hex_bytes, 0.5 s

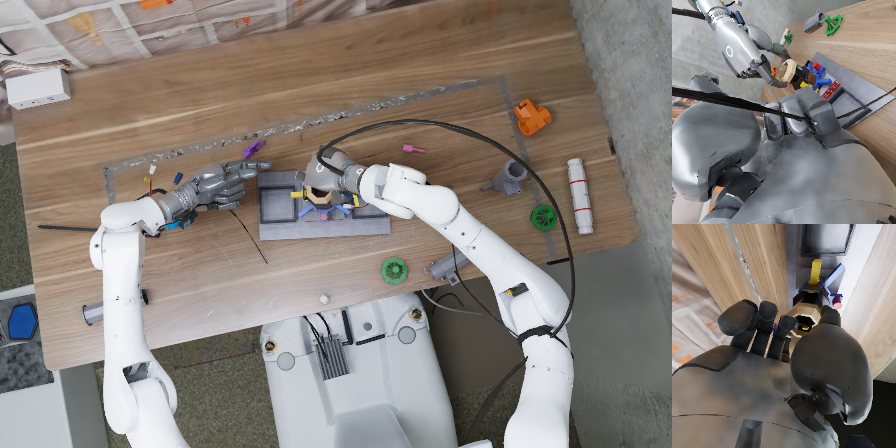R -25 1219 285, 9 99 10, 73 0 -68, 59, tips -58 -125 241, -56 -200 240, -11 -127 172, 11 -127 167, 23 -134 139. L -156 1128 286, 98 -14 -15, 19 90 39, 77, tips -84 122 219, -85 215 219, -32 148 127, -13 151 125, 2 166 111. Camera 1384, 0 99 16, 100 0 0

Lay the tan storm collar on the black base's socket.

80C7FE81D7FD7F8807D3A8008008008008008008008008008008008008008008007FE8008048008008002A2800800800800800800800800800800800800800800800
